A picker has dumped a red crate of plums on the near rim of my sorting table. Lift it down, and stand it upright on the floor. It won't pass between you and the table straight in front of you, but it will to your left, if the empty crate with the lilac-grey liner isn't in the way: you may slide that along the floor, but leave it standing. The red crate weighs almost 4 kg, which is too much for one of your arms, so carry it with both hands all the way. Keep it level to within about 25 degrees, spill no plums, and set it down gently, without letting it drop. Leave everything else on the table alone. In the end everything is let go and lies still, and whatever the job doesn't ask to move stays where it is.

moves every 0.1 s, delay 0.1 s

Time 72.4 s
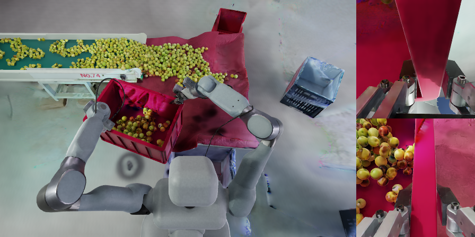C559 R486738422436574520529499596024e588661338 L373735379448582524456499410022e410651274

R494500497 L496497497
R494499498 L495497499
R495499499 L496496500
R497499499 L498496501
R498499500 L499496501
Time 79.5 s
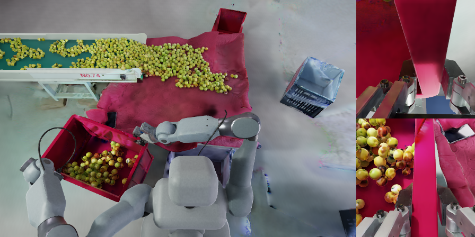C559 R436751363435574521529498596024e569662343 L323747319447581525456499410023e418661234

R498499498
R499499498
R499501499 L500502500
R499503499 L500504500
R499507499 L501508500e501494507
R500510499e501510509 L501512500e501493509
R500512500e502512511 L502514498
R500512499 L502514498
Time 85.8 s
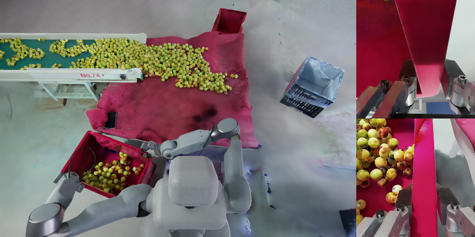C559 R435806364435573521530499596024e570722367 L323803320447581525456499410023e393673250

R500510495 L501511497
R499511494 L501510497
R499512493e499513500 L501512497
R500513493e500515499 L501513497
R500513493 L502514496
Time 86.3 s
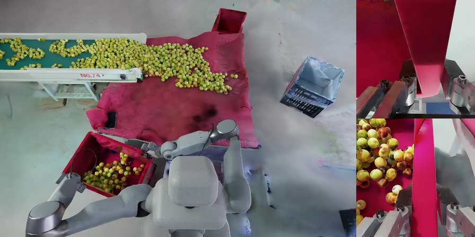C559 R435811364435573521530499595023e570726367 L323807320447581525456500410023e391675252

R500512494 L501513497
R500512494 L501513498
R499512493 L501513497
R499513493e499514499 L500513495
R499513492e500516498 L500513495
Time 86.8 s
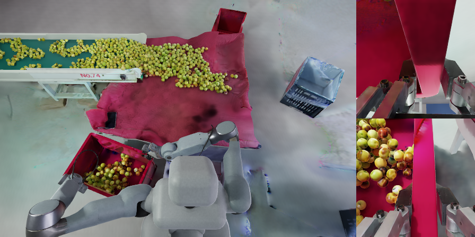C559 R435816365435573521530499595023e570731366 L323812320447581525457500410023e388678254

R500512492 L501513496
R500511493 L501513497
R499509494 L501511498
R499510493 L500510497
R499511492e500512498 L500511496
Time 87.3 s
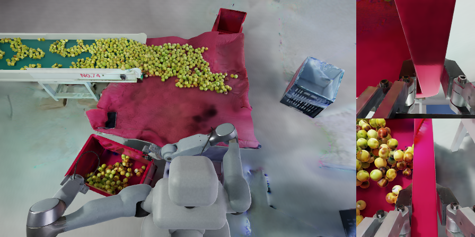C559 R435820365435573521530499595023e570736366 L323817321447581526457500410023e386681256

R499512492e500514498 L500513495e495504509
R499512492 L501513495e495504510
R499511493 L501513496
R499511493 L500512498
R499512492 L500512497
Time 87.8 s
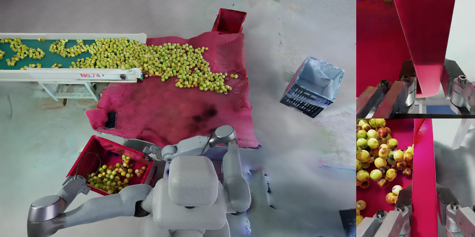C559 R436825365435573521530499595023e570741365 L324822321447581526456500410023e384683259

R499513491e500513497 L500512495
R499513491e500515496 L500513494
R499512491 L500513495
R499510492 L500512496
R499508492 L500510497
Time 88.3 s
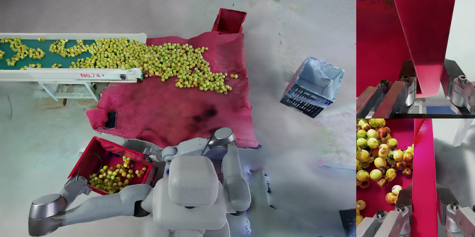C559 R436830365435573521530499595023e570746364 L324827321447581526456500410023e382687261

R498509491 L500510496
R498511491 L499511494
R498512491e499513496 L499512494
R498512491e500515495 L500512495
R499511491 L500512495
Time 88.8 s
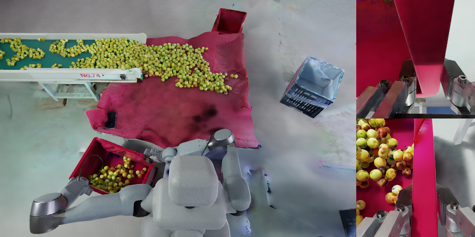C559 R436835365435573521530499595023e570749363 L324831321447581526456500410023e380690262

R499510491 L500513495
R498510492 L500513496
R498511491 L499512495
R498511490e499512496 L499512494
R498511490e500514495 L499512494
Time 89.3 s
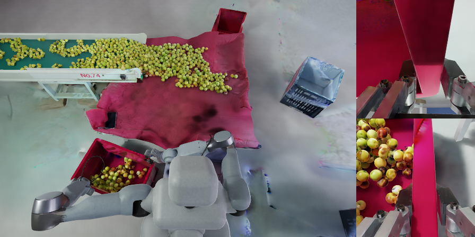C559 R436840365435573522530498595023e570753361 L324836321447581526456500410023e378694264

R498511490 L499512494
R497508491 L499509494
R497506491 L499508495
R497507491 L499509495e498504508
R498508490 L499509494e498504508
